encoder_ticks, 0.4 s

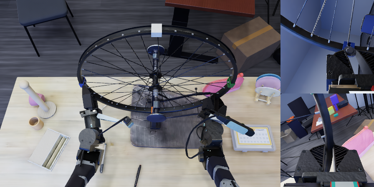R joints 2 84 41 43 19 23, 463 -285 260, 96 -28 1, -25 -88 -40, 18. L joints -12 76 44 50 -24 92, 437 231 364, 94 21 28, 29 -1 -96, 28. Camera 7 1 1117, 48 3 -88, 2 -100 -3
2073,3004,2517,2535,2262,2315,18,1913,2915,2548,2615,1779,3097,28

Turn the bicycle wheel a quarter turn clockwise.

2074,2997,2512,2540,2270,2311,14,1914,2840,2684,2218,1790,3059,22
